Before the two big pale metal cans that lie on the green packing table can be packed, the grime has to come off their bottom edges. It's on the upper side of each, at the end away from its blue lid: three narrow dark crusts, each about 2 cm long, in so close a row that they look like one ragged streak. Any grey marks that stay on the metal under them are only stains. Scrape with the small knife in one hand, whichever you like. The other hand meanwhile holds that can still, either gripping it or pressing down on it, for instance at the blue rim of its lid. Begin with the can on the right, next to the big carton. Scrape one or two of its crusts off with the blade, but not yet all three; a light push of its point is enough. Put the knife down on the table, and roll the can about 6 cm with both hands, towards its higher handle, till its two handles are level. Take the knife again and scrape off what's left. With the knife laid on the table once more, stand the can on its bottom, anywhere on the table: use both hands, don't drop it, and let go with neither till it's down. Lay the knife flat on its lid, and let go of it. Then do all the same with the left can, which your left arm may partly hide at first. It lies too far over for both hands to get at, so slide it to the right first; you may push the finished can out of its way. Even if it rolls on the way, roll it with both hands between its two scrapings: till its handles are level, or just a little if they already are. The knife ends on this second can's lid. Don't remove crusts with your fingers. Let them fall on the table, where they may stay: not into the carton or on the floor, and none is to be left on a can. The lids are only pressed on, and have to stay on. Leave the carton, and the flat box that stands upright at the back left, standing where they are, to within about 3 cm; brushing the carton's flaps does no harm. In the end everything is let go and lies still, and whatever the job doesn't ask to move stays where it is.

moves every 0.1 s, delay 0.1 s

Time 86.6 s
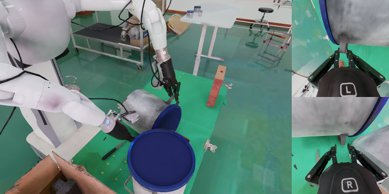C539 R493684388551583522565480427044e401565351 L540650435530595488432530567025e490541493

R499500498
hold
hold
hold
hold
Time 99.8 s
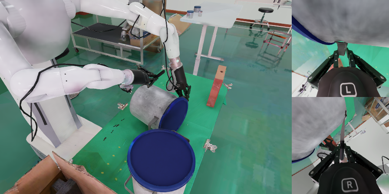C539 R515630461556546569457445572017e408578367 L561672458531594489430531565029e488556495

R493502505
R493501505
R494502504
R493495498501502502490
R492488492503504505490
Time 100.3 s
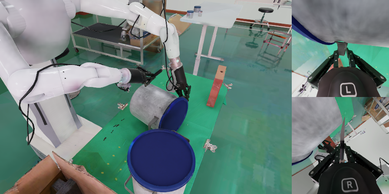C539 R511630464556546569458444571017e407577364 L561672458531594489430531565029e488556495

R491489476505507511490
R490494463508510517490e492476476
R492498464507509515490
R493498472505507512490
R495500486502504507490
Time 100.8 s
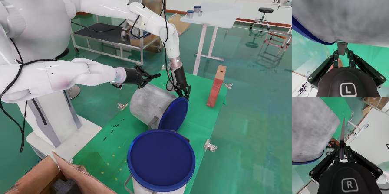C539 R507626452554551567483429568017e404568356 L561672458531594489430531565029e488556495

R499500495
hold
hold
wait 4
R494509491502505506490
R489519481503510513490
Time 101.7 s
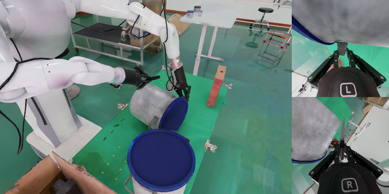C539 R506627449554553566490427567017e404565354 L561672458531594489430531565029e488556495

R483531470503514519490
R481535466504517523490
R478538464504518524490
R476539464504519524490
R474540464503521524490
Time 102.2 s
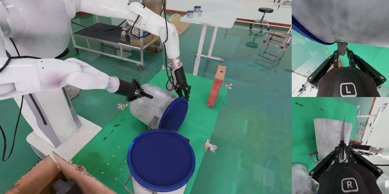C539 R496643434548567556539426555017e402559350 L561672458531594489430531565029e488556495

R474540465502522524490
R473538467501522522490
R472538469500523521490e502501502
R470538472500523520490e502505503
R470539474500523519490
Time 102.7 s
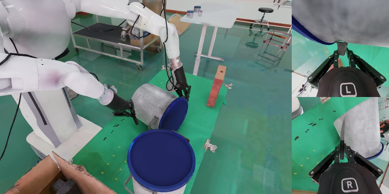C539 R483663416538584540584451523017e403556349 L561672458531594489430531565029e488556495

R470539473499524519490
R470538473498526519490
R471536475497526517490
R471535476497526516490e506515511
R471534477496527515490e506518512
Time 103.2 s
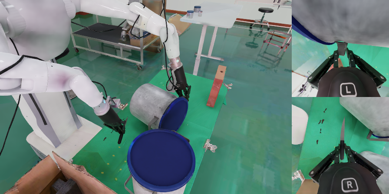C539 R467684400522595521595485471017e407559354 L561672458531594489430531565029e488556495

R471533479496528514490
R474530482496524513490
R476529482496522512490
R485527493498513507490
R492526501499504503490
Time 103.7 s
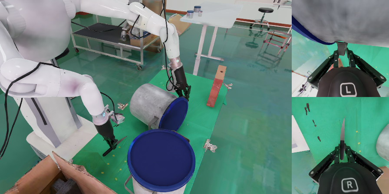C539 R456697390509599509577499436017e410566360 L561672458531594489430531565029e488556495

R496518503e496519509
R498511503e495515505
R497507501
R497505500
R499503501500500500528
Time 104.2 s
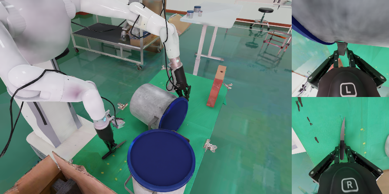C539 R455704390507599508575500434017e409573363 L561672458531594489430531565029e488556495

R499502502500500500528
R499501502501499500523
R498501502501499501506
R498501501
R498501501
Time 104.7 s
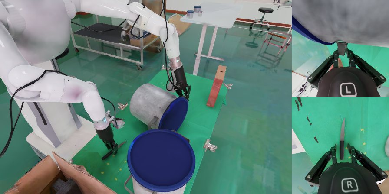C539 R455705390507599508576500435044e409573364 L561672458531594489430531565029e488556495

R498501501
hold
hold
hold
hold
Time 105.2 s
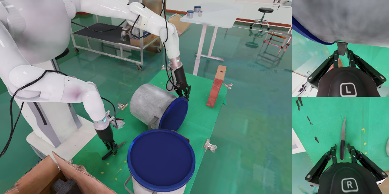C539 R455705391507599509576500434044e409573363 L561672458531594489430531565029e488556495

hold
R503484501500500499507
R506467501501500497507
R528460500506500490500
R545461501510500484500
R553461501513500481500
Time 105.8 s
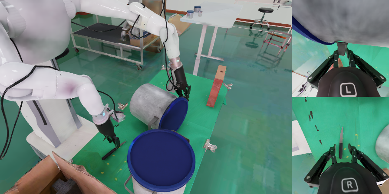C539 R462693394516598516576498436050e406568357 L561672458531594489430531565029e488556495

R554462501514500480500
R554463498514503481500e471513487
R552464500515504482500
R547465504516506485500
R541466507516507488500
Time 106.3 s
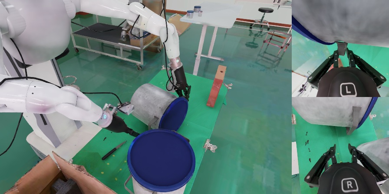C539 R490673397547579539574488434050e393571350 L561672458531594489430531565029e488556495

R531473507512506491500
R522481506509505494500
R511491504504502497500
R504498501
hold
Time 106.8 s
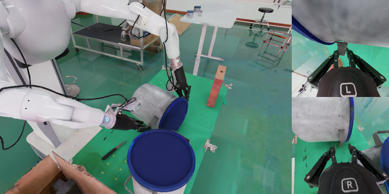C539 R502663399559566546568490427050e391577352 L561672458531594489430531565029e488556495

hold
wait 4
R505507504
R511514509501500499500
R512514513
R510512514
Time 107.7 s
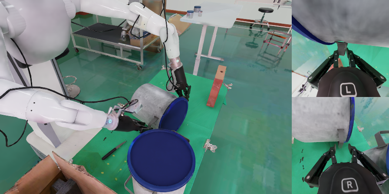C539 R505667400560566546568489427050e394579355 L561672458531594489430531565029e488556495

R509509512
R508509511
R505504507500500500460
R501501505500500500460
R500500500500500500462
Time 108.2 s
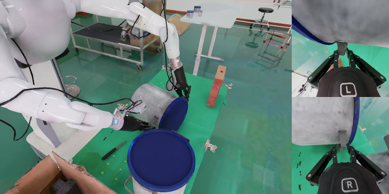C539 R508671405560565546568490427030e398582360 L561672458531594489430531565029e488556495

R499501499500500501480
R498501500500500501482
R498501500500499500482
R499501500500499500482
hold
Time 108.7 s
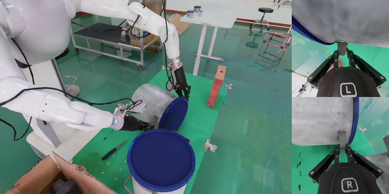C539 R508670405560565547568490427019e398582360 L561672458531594489430531565029e488556495

hold
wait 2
R499494500499499497490 L499494501498500501490
R498486501499497493490 L498487502497500502490
R499477501498496488490 L499478501495501501490
R502471499497498486490 L503472497493502499474
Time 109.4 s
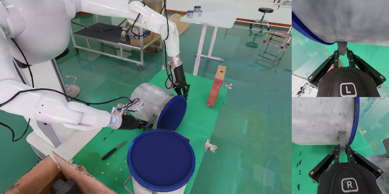C539 R507668407561562549570485431019e394583359 L559670460528595487430530565027e488554499

R504469497496499484490 L505470496491502498476
R504469496495498483490 L505470494490503498477
R503470496494498484490 L504471495488503497478
R504470496494499485490 L504471495486502496480
R505471495493498485490 L504471497484501494481
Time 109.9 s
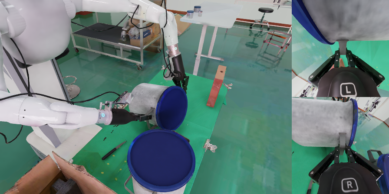C539 R506655409573548548567460438019e379588356 L557659460528592472435540564020e486551517

R505472494493497485490 L503470496483500493482
R505473493493497486490 L501470497483500493482
R503475494493497487490 L501471497482500492490
R502476495492497487490 L501472499482499491490
R501477495491497488490 L500473500483498491490
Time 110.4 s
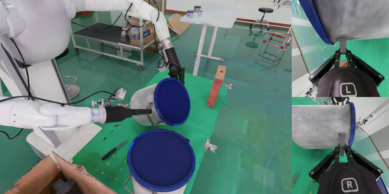C539 R506645407580537547559435452018e371593358 L553649460536577447443563553019e474554541

R501479493490499489490 L498475499484498490490
R500482492490500488490 L498477498484497489490
R499487490490500488490 L496482498485496490490
R498490490491501488490 L494486498486496490490
R497492493492502488490 L495489498487495489490
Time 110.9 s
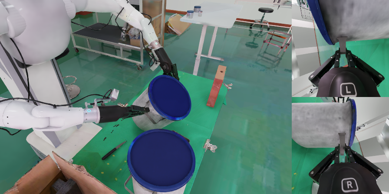C539 R503641403585531543545416470018e363598362 L547644460547555431457583536019e457562554

R496494493492502488490 L495491498487495488490
R494497493493503487490 L495494497488496488490
R494499493493504487490 L495495496488496488490
R494500493495505489490 L495496496489497489490
R494499493496505489490 L496495495490498490490
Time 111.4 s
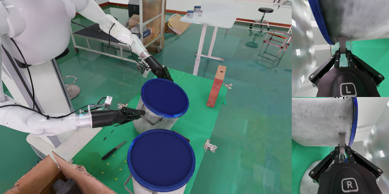C539 R499644400591520536526404487018e355607377 L540646459559531426475595520019e437585550

R494497494497505491490 L498492494491498491490
R495495493498505492490 L499490494492499492490
R495493494499503493490 L500488494494499494490
R496491495500503495490e496500503 L500487495495499495490
R497490495500502496490e495498497 L501486496496499497490
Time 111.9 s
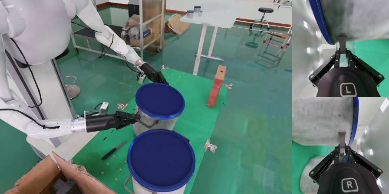C539 R494648398595512529514401493018e352611389 L535650457562519424485598512018e431597540

R497491496 L502487496497499498490
R499494496 L504490497498499499490
R501497497 L505493497499499499490
R503498498501500499490 L507495498499499500490
R503500499 L507499500
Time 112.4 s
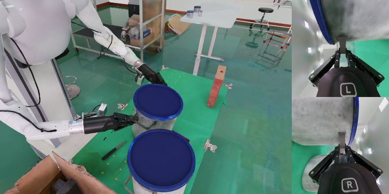C539 R492649397596510527513401492018e351611388 L533650456562518424486598512019e429598539

R502502500 L506501500500499500490
R501503500 L505502500
R497505502498500499490e501499497 L500504503
R493507504497500498490e500500499 L496506505500500500490
R490509505496500498490 L492507506501500499490
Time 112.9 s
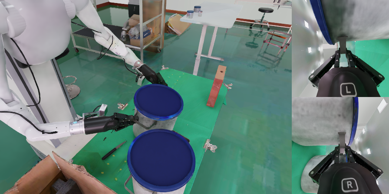C539 R492650398596509528511401494018e352611388 L533652457563518424486598512020e430598538

R489510505497500498490 L492507506
R493507502 L496505505
R495506502499501499490 L497505504500499499490
R495506503498501499490 L497506505
R495505503498500499490 L497506505501499500490
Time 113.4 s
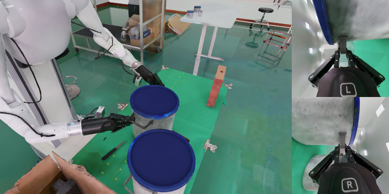C539 R488653400596507528507400500018e352612390 L529654459563517424489599513022e428599537

R497504503e500499497 L499505505
R497504503 L499507505
R496504503 L498508505
R495505503 L497509505
R496505502 L498509504
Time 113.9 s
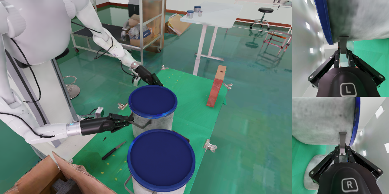C539 R486654401596506528506400502018e352612390 L527654460563516424490599513023e428600537

R497505501 L500509504
R498505501 L500509503
R498505501 L500509503
R498505501 L501509503
R498505501 L501509503
R498505501 L500508503
R498505500 L500508503
R498505500 L500508503
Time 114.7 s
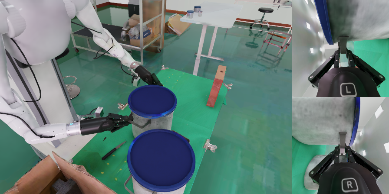C539 R485654402596506528505400502018e352612390 L527654460563516424490599512023e428600536

R499504501500500501533 L500507502502500502529
R499503501500500501533 L500506502502500501529
R498501500500500501527 L499503503501500500523
R499495497500501499509 L500494501499499500507
R484496492 L493492510
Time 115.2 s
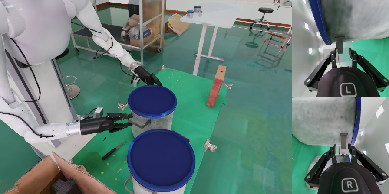C539 R484655402596507528507400502049e350611390 L526657461563518424488598514050e427599538

R470495489 L488491520
R467504486507501508495e459488485 L486489529
R471512486513502516495e455481477 L488485533
R478521487515502521500 L494484537
R483526489517502524500 L500484538501499499500
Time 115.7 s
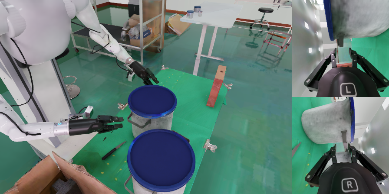C539 R472658399594517528522403486046e337606384 L518653473563519424487598514050e421595544

R486526489516502524500 L504485530
R486527487514502524500 L503488522
R487526486511501522500 L503491511
R488524486509501520500 L504494504
R490521486508502519500 L504495500
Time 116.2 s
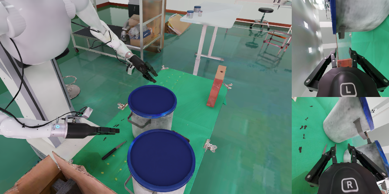C539 R464673396581547535559431457045e337591360 L517649484563519425487598515050e422591549

R492518488507502518500 L504496500
R494516488506502517500 L504496501
R494515489506503516500 L504496501
R495515489506504517500 L503496500
R496515492507504519500 L502497500
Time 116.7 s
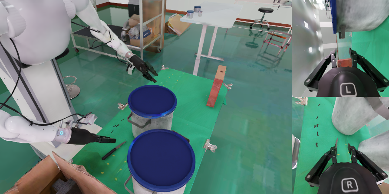C539 R457685392563567540574464444045e355577344 L518649484564519425488598515050e422591549

R497512494507504520500
R497512496507505520500
R499509498505503515500e536492504
R500506501504501511500e525499506
R500502503502500505500
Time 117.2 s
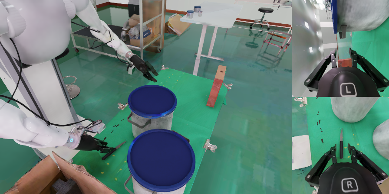C539 R453693388541580543575497434045e376567341 L518648484564519425488598514050e422591549

R503497503
R502498502
R503498500
R503498499
R503498500
R503498500
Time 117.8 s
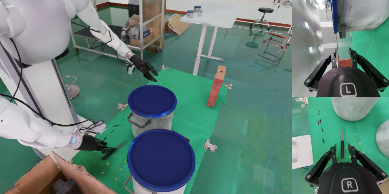C539 R452693389539581544575500434045e379568342 L518648484564519425488598514050e422591549

R502498501
hold
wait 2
R503509503
R506518505500501500500
R504520508
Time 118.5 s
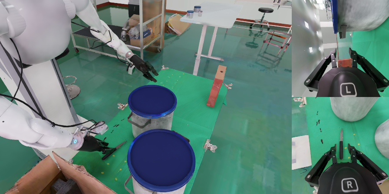C539 R454695389539581544575499434045e380569343 L518648484564519425488598514050e422591549

R503517508
R503515505
R501514506
R500509504501500500487
R499506503501500500487
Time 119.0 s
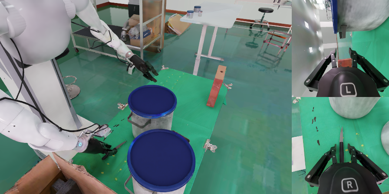C539 R456703391540581544575500433043e383576347 L518648484564519425488598514050e422591549

R499503501500500500460
R498502501500500500466
R498501500500500500479
R499502498499500500484
R499502498499500501484
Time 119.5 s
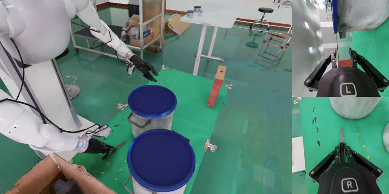C539 R456703392540580544575500433017e383577348 L518648484564519425488598514050e422591549

R498502498500500501484
R498487499
R499473501
R502458505500499501490
R502451510501498503490
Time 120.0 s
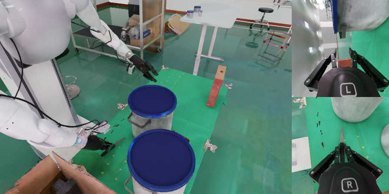C539 R455696395538580545574502433017e383570345 L518648484564519425488598514050e422591549

R503445516501496504490
R504443518501495505490
R505442521502495504490
R503442523503495505490e514456501
R501442523503495506490
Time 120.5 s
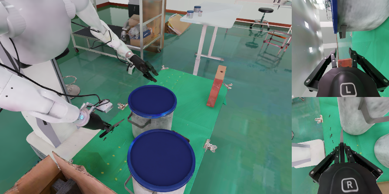C539 R456668404528581551577512438017e392545341 L518648484564519425488598514050e422591549

R502441524502495505490
R503442525502496505490
R504443525502496504490
R519448524
R532453522500500500490
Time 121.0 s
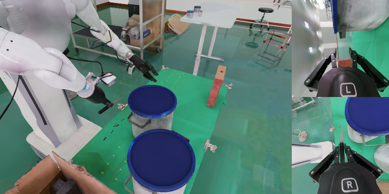C539 R458639417518581556579522443017e399526346 L518648484564519425488598514050e422591549

R546470518498503497490
R555485514496505494490e523494520
R560498509495507492490e522502519
R561505506494507491490
R554509503494507492490
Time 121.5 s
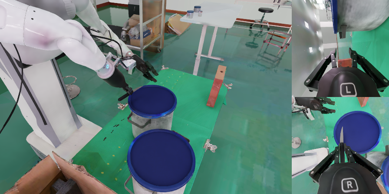C539 R485628423530581550575512435017e410520355 L518648484564519425488598514050e422591549

R549508504495506493490
R537507503496504495490e515510514
R526505503497503496490e509519504
R512503502
R502502501
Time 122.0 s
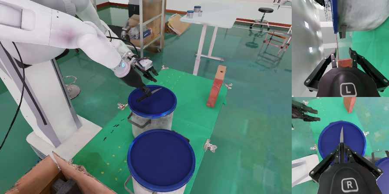C539 R505631425543581541569500428017e417524363 L518648485564519425488598514050e422591549

hold
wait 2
R501508500
R502517500
R502518501
R502514502
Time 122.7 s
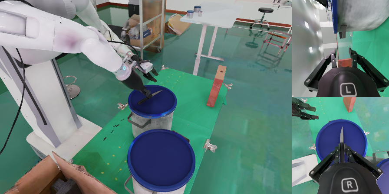C539 R505636424543581541569500428017e418528362 L518648485564519425488598514050e422591549

R501510502
R500509501
R500506500
R499504501
R500502501500499500528
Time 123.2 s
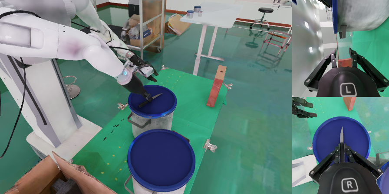C539 R506640425543581541569500428017e419534362 L518648485564519425488598514050e422591549

R500502501500499500528
R499501500500500500523
R499500500500500500507
R499485499e497495496
R499471497
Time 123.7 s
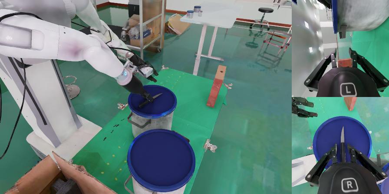C539 R505640425542581541570500428043e418534361 L518648485564519425488598514050e422591549

R483466494501498502500
R465470492502497505500
R452478489503496507500
R447484488504494508500e473497475
R449488488504495508500e475501478
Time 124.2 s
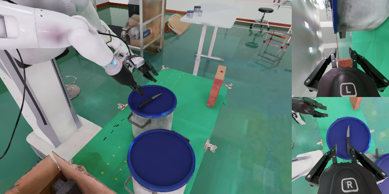C539 R490627422533582546574508433043e411526355 L518648485564519425488598514050e422591549

R455489491504496506500
R465492494503497505500
R476494494502499504500
R488496498
R496498499
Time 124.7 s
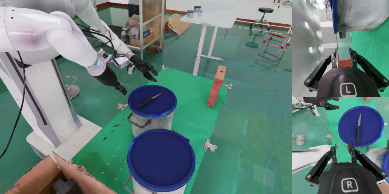C539 R472623419522582552576518438044e402526347 L518648485564519425488598514050e422591549

hold
hold
hold
hold
hold
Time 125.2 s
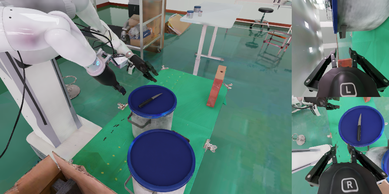C539 R471622419522582552576518438044e402526347 L518648485564519425488598514050e422591549

hold
hold
hold
hold
hold
